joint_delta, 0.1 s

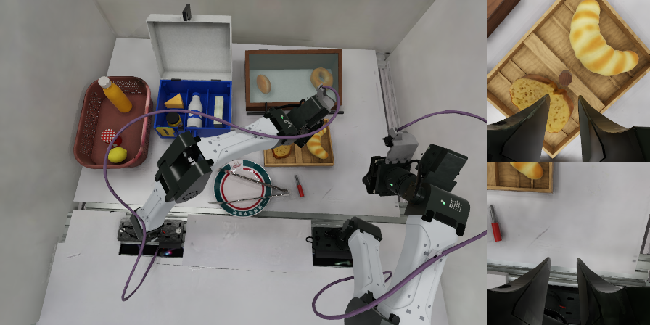R joints -23 41 48 -64 -18 -24, 163 -335 182, 59 7 -81, 11 -99 -1, 30. L joints -58 126 108 -30 -9 -12, 324 -156 115, 49 -45 -75, -67 -74 2, 29. Camera -26 25 839, 31 0 -95, 5 -100 2

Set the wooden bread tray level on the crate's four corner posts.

R494515513499510489499 L501515513507487499501
